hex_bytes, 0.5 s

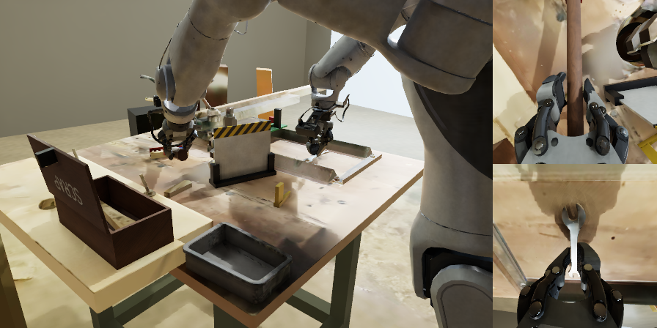R 227 405 1115, -9 99 -11, -77 0 64, 10. L -184 329 929, -19 82 54, 94 0 33, 26. Camera 427, 0 37 93, 100 0 0

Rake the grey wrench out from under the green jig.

7DD52B82B8557FF591FFF6687246487AD721892FFF
